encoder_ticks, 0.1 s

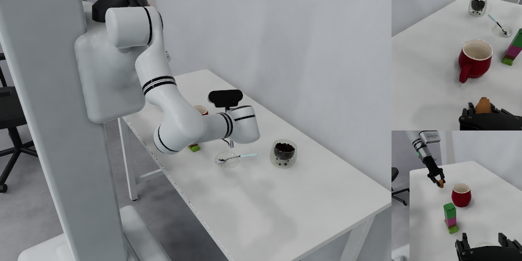R joints -7 84 -104 -92 103 58 -82, 278 -178 152, 33 71 -62, 91 -42 0, 62. L joints -11 -80 128 80 -97 -39 68, 302 205 62, 26 -51 -82, -89 -47 1, 31. Camera -294 -915 780, 45 70 -56, 84 -55 0
1971,3002,864,1002,3219,2705,1116,62,1926,1142,3506,2957,940,1606,2819,31

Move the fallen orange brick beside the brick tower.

1971,3002,864,1002,3219,2705,1116,62,1926,1125,3555,3021,997,1621,2799,11
